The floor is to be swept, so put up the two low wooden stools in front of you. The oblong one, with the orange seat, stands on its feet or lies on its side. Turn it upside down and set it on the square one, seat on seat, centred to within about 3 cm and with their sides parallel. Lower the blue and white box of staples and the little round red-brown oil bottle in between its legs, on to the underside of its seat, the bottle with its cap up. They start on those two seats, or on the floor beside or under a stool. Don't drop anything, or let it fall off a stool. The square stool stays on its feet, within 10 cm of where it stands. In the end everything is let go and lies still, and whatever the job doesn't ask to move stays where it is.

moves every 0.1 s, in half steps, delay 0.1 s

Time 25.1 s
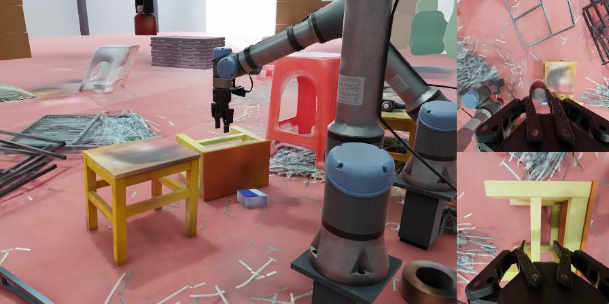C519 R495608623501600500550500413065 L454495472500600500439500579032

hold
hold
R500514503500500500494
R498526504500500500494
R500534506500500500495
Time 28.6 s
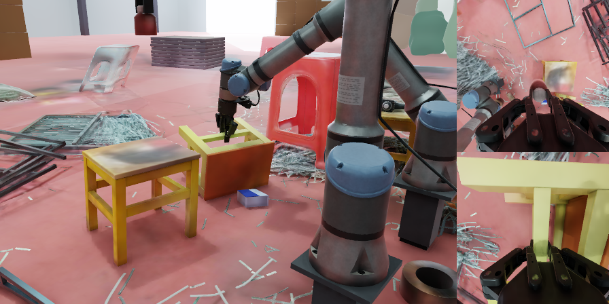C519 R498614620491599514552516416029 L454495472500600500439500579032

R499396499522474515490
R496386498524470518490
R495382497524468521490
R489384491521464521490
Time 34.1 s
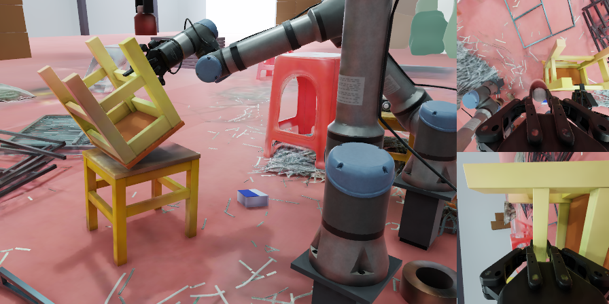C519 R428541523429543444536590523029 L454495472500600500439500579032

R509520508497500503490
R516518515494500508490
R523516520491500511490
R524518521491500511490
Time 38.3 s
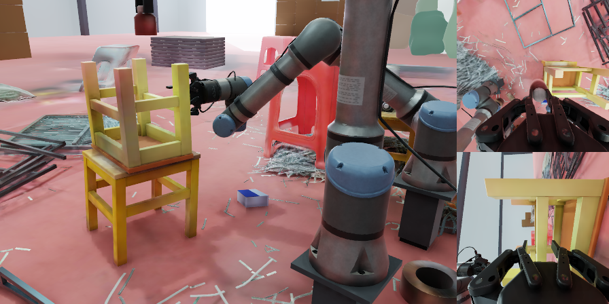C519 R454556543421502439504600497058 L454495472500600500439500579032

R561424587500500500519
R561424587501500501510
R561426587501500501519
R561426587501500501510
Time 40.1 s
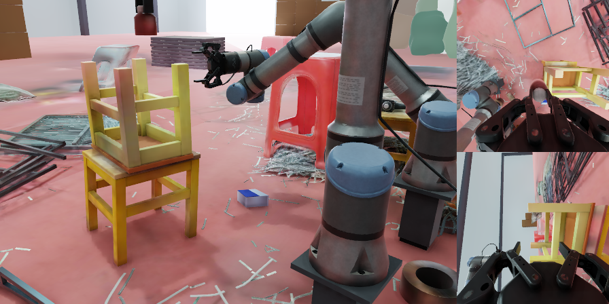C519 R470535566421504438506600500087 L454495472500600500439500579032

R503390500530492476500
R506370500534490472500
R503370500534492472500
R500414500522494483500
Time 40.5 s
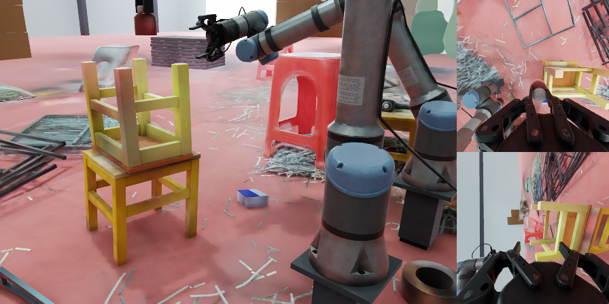C519 R470515566427527437521596518087 L454495472500600500439500579032

R500460500510496494500
hold
hold
hold
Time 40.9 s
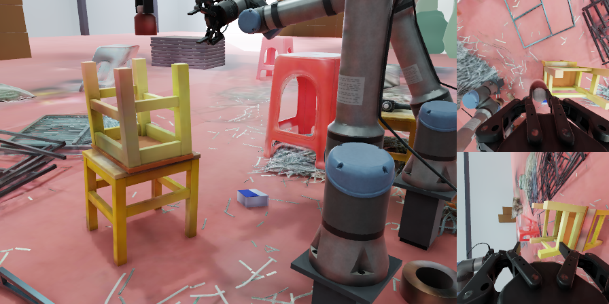C519 R470507566430536438525593525087 L454495472500600500439500579032

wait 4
R502504509504502499500
R508520527510506496500
R522542558522512491500
R543564588532516485500
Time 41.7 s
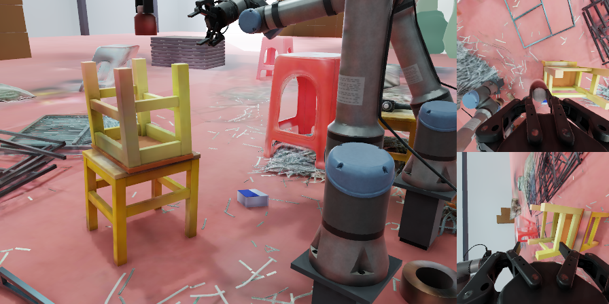C519 R471511571429540442528591529087 L454495472500600500439500579032

R567584612544518477500
R597600628551514468500
R632612634556510461500
R668614634558502454500
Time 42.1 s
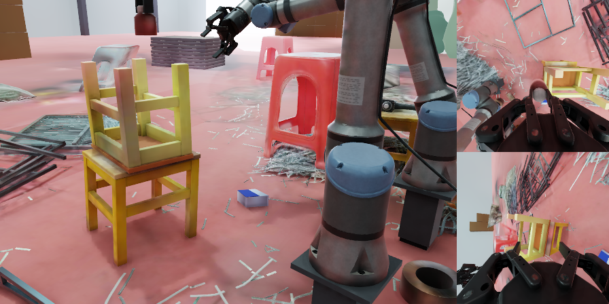C519 R487528593435567465547572551087 L454495472500600500439500579032

R701610627555494448500
R723598612551484444500
R737584595543478440500
R734566576536474441500
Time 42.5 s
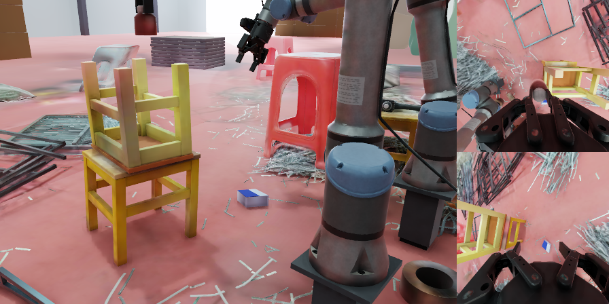C519 R520545612460590485560538571087 L454495472500600500439500579032

R718546558527474446500
R689530541520476453500
R646516526513480464500
R591508512508486476500
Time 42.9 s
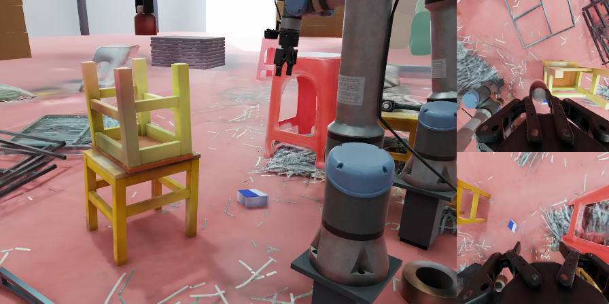C519 R560554623496600499554503584087 L454495472500600500439500579032

R541502504502494490500
R511500501
hold
hold
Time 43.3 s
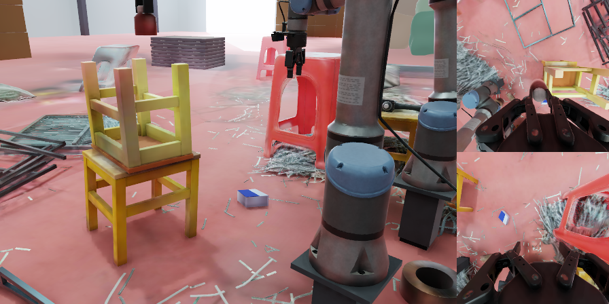C519 R566555623500600499551500586087 L454495472500600500439500579032

hold
L488504513
L458518556500494497490
L422542614499486499490
L400574677499478499490
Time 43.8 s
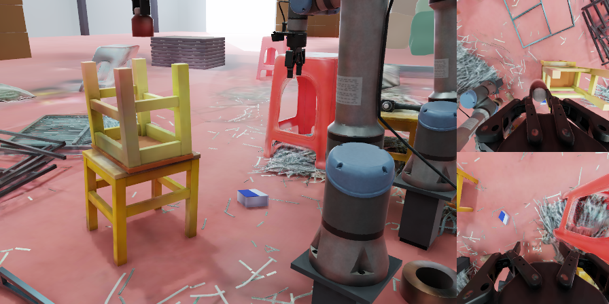C519 R566555623500600499551500586087 L449497477500600500437500578032

L402602718497476500490
L419624740497476497490
L445632733496478498490
L473620698497480500490
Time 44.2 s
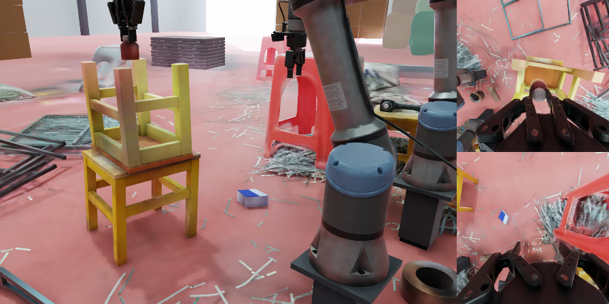C519 R566555623500600499551500586087 L432519521502600498426503567032

L491586634497486500490
L498540561500494500490
L498510515
hold
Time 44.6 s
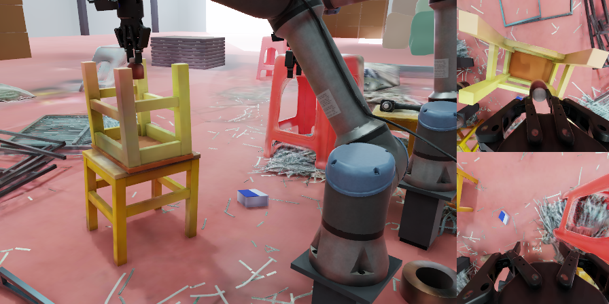C519 R566555623500600499551500586087 L431529538502600497422503563032

hold
hold
L500510500
L501524499
L501534499
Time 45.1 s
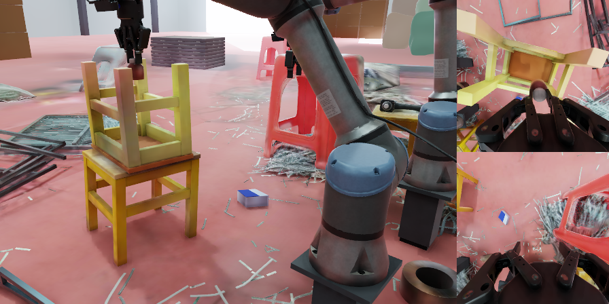C519 R566555623500600499551500586087 L431530538502600497422503563032

L501532499
L500532497
L500532497
L500534497
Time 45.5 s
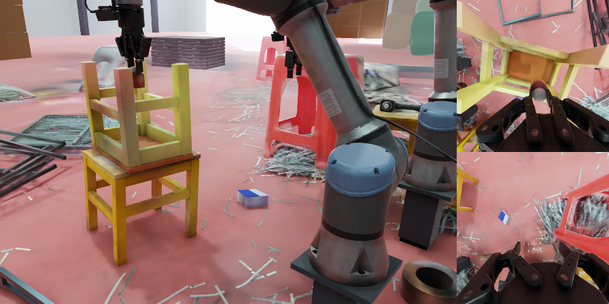C519 R566555623500600499551500586087 L431537537502600497422503562032

L501532499
L501524499
L501522499
L500526500
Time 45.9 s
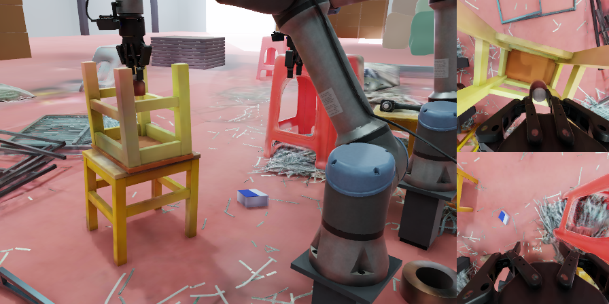C519 R566555623500600499551500586087 L431542537502600497422503562032

L501534499
L501532499
L501532499
L501532499
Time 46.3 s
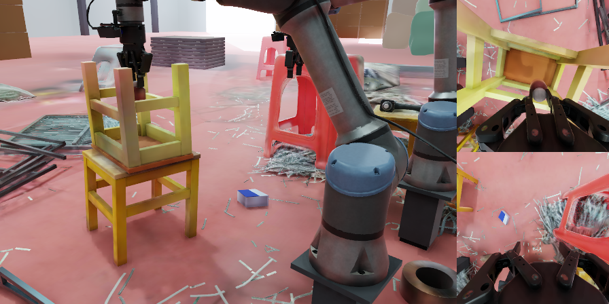C519 R566555623500600499551500586087 L431547537502600497422503562032

L501534499
L501534499
L501524499
L501522499
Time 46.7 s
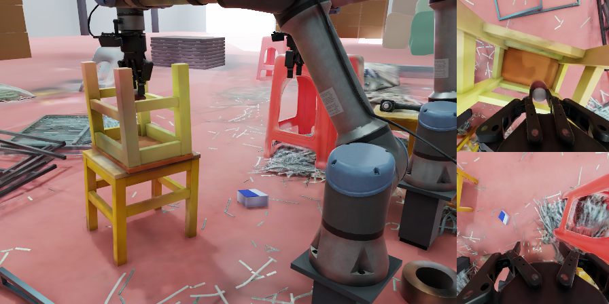C519 R566555623500600499551500586087 L432553537502600497422503562032

L501526499
L500532497
L500534497
L501534499
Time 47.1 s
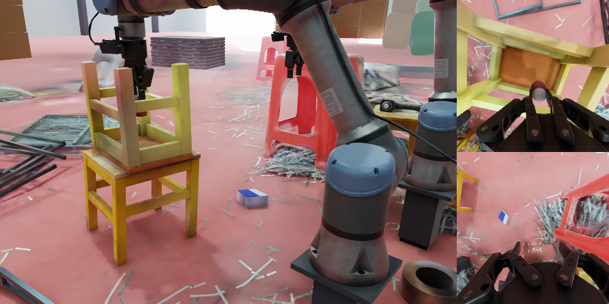C519 R566555623500600499551500586087 L432558537502600497422503562032

L501534499
L501536499
L501536499
L501528499
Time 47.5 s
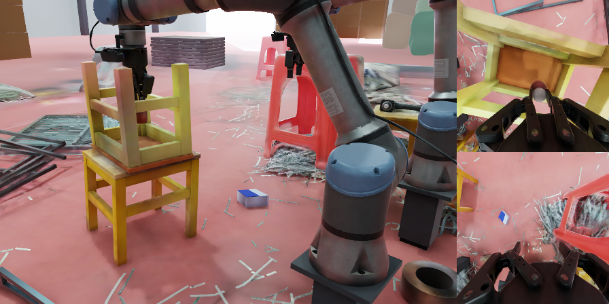C519 R566555623500600499551500586087 L432563536502600498422503562032

L501528499
L500532500
L501538499500502500490
L501538499
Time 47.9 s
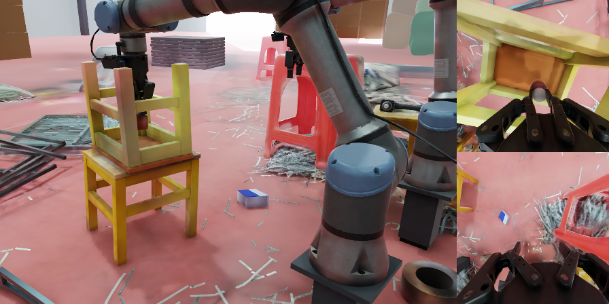C519 R566555623500600499551500586087 L432568536502600498422503563032

L501538499
L500532500
L501532499
L501530499
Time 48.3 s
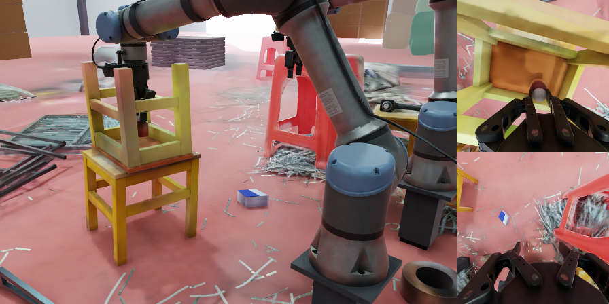C519 R566555623500600499551500586087 L432574536501600498422502563032

L501526499
L501520499
L501512499499500499519
L501508499499500499519
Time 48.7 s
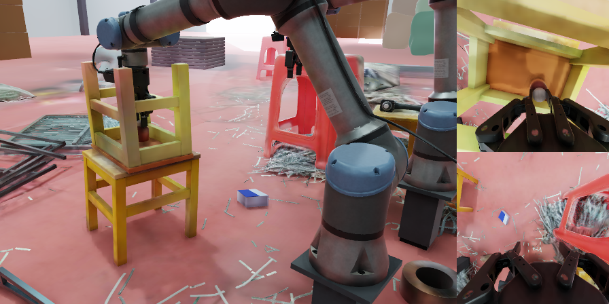C519 R566555623500600499551500586087 L432578536501600498422503563032

L500504500499500499519
L499502499500500500511
hold
hold
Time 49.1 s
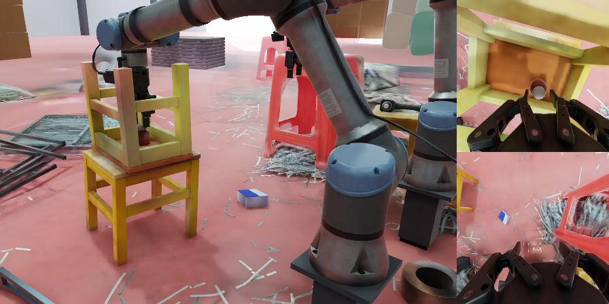C519 R566555623500600499551500586087 L432578536502600497422503563050

hold
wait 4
L500482500
L499462501
L498414504
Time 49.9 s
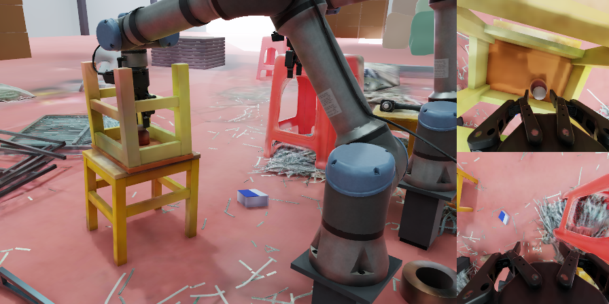C519 R566555623500600499551500586087 L432577536502600497422503563050

L497382505
L497362505
L497364505
L508366509501506501500
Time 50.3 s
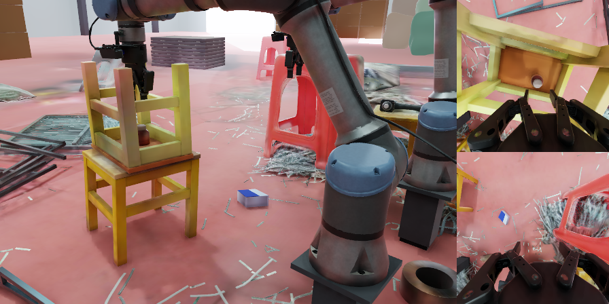C519 R566555623500600499551500586087 L432557536502600497422504563050

L520368514501510501500
L554386524503526500511
L578398530503536500511
L599414536503544500519
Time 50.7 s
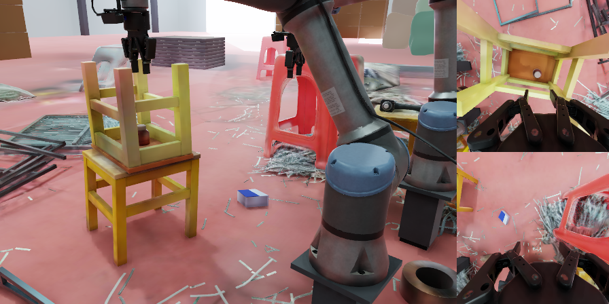C519 R566555623500600499551500586087 L437536539502600498429503570056

L600414537501544501509
L601418539501544501517
L600416537501546501509
L600418537503546500517
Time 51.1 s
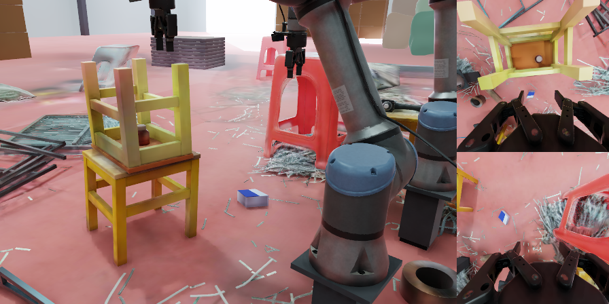C519 R566555623500600499551500586087 L457519546501600498454502589079

L600418537503546500509
L565446525503528500508
L529474512501512501500
hold
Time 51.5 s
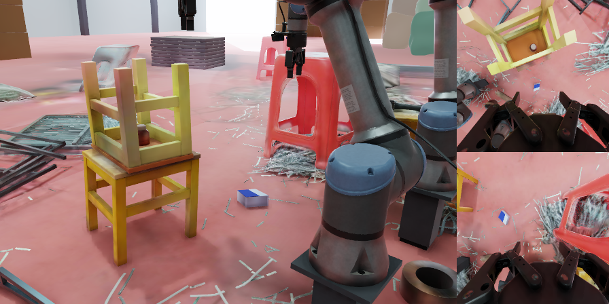C519 R566555623500600499551500586087 L469509551501600499472501596088

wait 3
L501506504
L500526518
L501558537500504500500
L502594557500506500500
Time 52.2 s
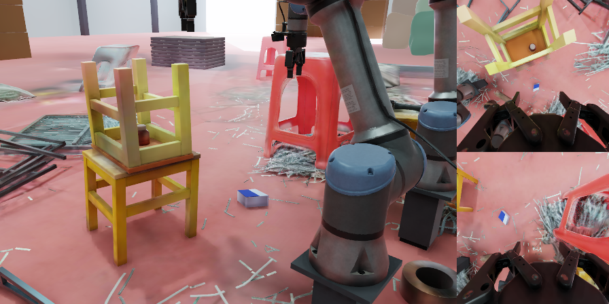C519 R566555623500600499551500586087 L469511553500600500473501596088

L506628570499508499500
L515654580499510499500
L528678585500510500500
L542700583500512500500
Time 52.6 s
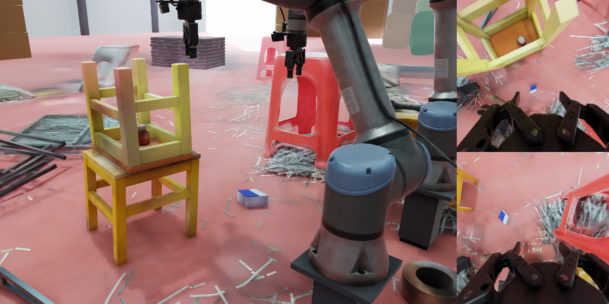C519 R566555623500600499551500586087 L472538567500600499479501598088

L556716576500512500500
L571724565499514499500
L586728549500512500500
L599728533500512500500
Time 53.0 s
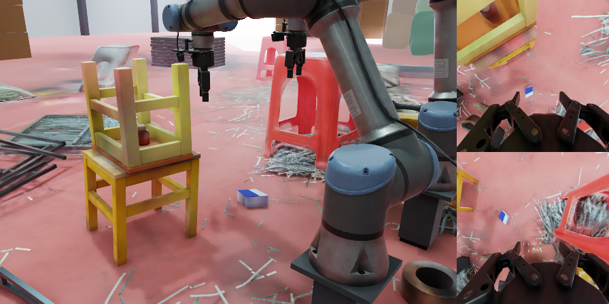C519 R566555623500600499551500586087 L482572579500600500485500599088

L608722513500512500500
L612708497499514499500
L613692480499512499500
L609670470500512500500
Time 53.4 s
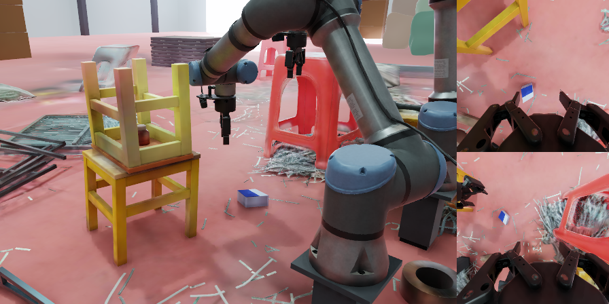C519 R566555623500600499551500586087 L503615580500600500494500600088

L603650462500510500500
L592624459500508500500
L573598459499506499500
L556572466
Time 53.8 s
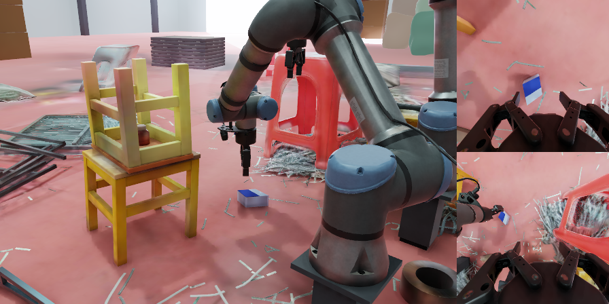C519 R566555623500600499551500586087 L518636574500600500499500600088

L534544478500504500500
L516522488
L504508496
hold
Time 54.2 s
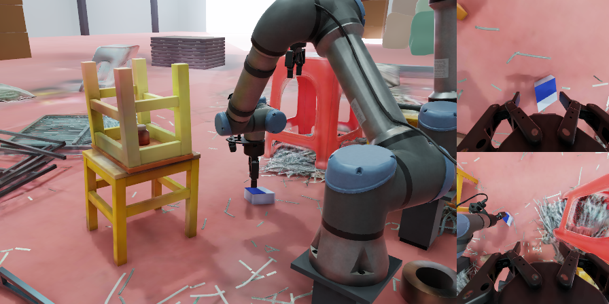C519 R566555623500600499551500586087 L524643571500600500501500600088

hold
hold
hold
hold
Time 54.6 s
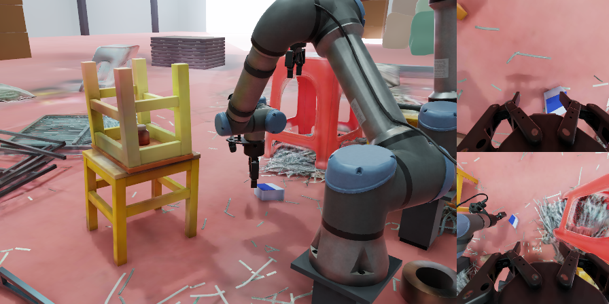C519 R566555623500600499551500586087 L524644571500600500501500600088

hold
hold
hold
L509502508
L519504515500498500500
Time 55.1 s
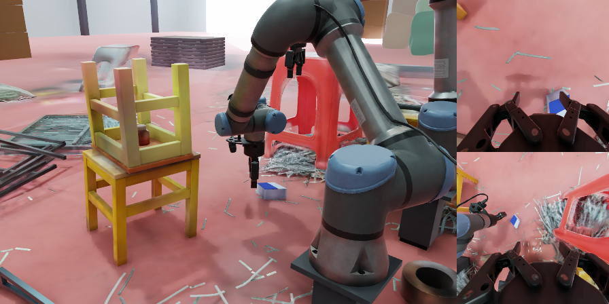C519 R566555623500600499551500586087 L524644571500600500501500600088

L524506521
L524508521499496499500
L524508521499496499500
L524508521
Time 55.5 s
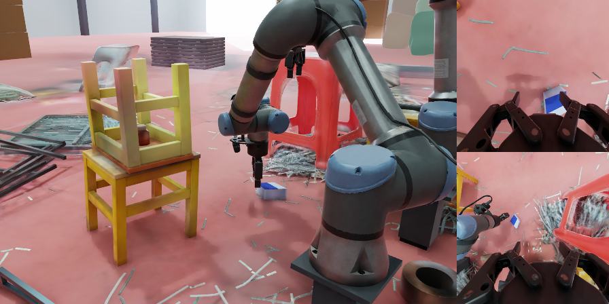C519 R566555623500600499551500586087 L528645574500600500500500600088

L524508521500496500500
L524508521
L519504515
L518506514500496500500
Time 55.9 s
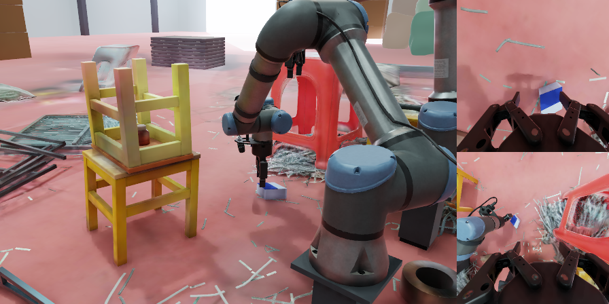C519 R566555623500600499551500586087 L533646578500600500498500600088

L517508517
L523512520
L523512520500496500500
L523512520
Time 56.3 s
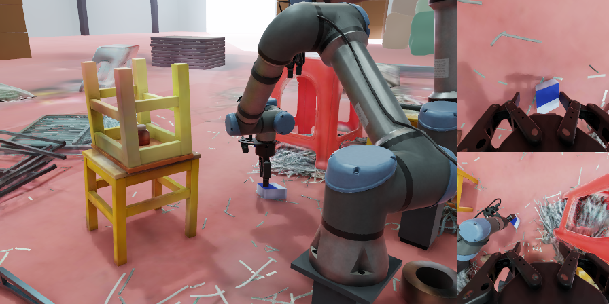C519 R566555623500600499551500586087 L537648581500600500496500600088

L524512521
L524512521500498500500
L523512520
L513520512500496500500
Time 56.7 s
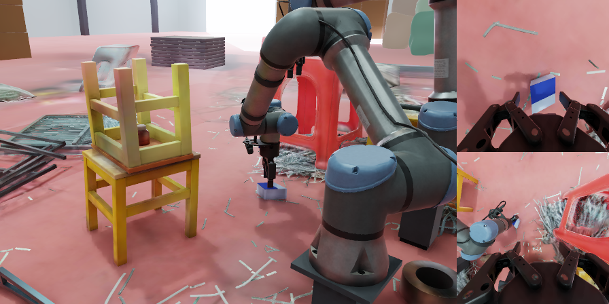C519 R566555623500600499551500586087 L540650585500600500494500600088

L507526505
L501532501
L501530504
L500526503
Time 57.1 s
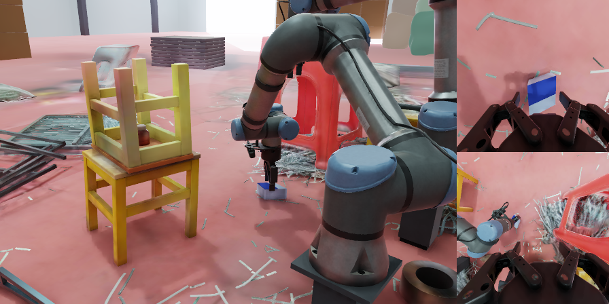C519 R566555623500600499551500586087 L542655586500600500493500600088

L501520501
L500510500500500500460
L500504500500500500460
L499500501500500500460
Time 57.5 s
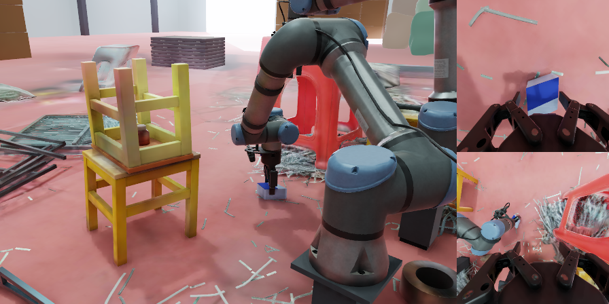C519 R566555623500600499551500586087 L542658586500600500493501600078

L500500500500500500460
L500500500500500500460
L500498497500500500460
L500498497500500500460
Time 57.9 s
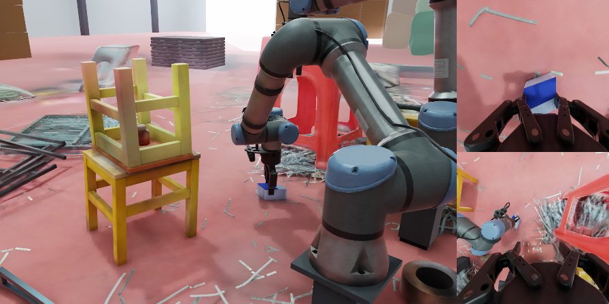C519 R566555623500600499551500586087 L542658586500600500493500600057

hold
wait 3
L499478501
L499460501
L499416501
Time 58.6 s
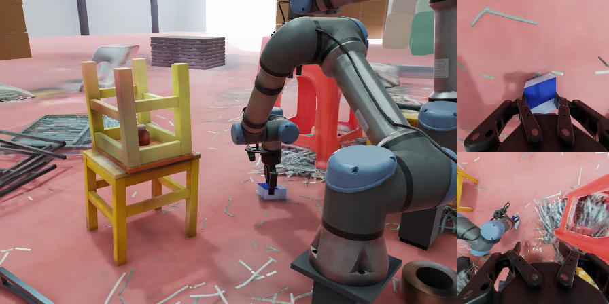C519 R566555623500600499551500586087 L542655586500600499493501600057

L499390501
L499368501
L499370501
L499370501
